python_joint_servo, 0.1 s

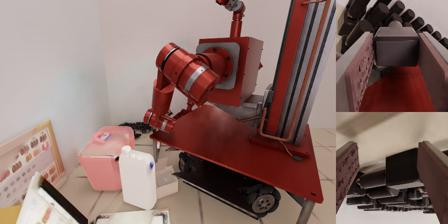R joints -38 95 125 56 11 -55 141, 533 -166 23, 72 -3 -69, 4 100 0, 41. L joints -120 -114 156 -40 -42 14 -17, 488 -179 131, 34 -81 -48, -56 -58 59, 30. Camera -204 735 611, 55 -76 -34, -81 -59 0
right.servo_j([-0.661, 1.651, 2.190, 0.975, 0.184, -0.967, 2.452])
right.gripper.move(0.041)
left.servo_j([-2.103, -1.987, 2.715, -0.693, -0.729, 0.251, -0.300])
left.gripper.move(0.030)

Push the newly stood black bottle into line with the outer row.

right.servo_j([-0.670, 1.651, 2.191, 0.967, 0.184, -0.976, 2.453])
right.gripper.move(0.040)
left.servo_j([-2.111, -1.993, 2.724, -0.666, -0.781, 0.235, -0.257])
left.gripper.move(0.000)
